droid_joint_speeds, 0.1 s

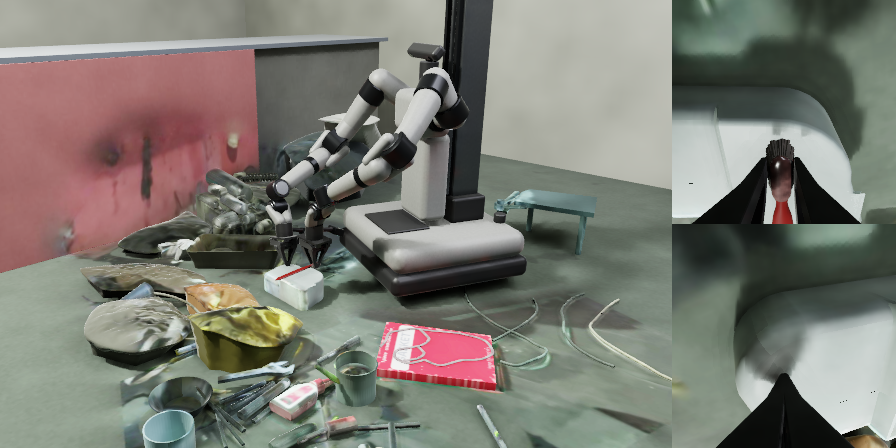R joints -30 16 -41 -63 -117 -64 -10, 442 -72 68, -1 27 -96, -27 93 26, 0. L joints -52 25 -85 -81 -40 -10 -57, 381 44 105, -1 0 -100, -35 94 0, 16. Camera 896 1711 876, -31 -89 -34, -94 33 0

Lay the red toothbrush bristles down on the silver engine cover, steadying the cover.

[0.00, -0.01, 0.00, 0.00, 0.00, 0.00, 0.00, 1.00, 0.08, -0.10, 0.05, 0.20, -0.07, -0.06, 0.03, 1.00]
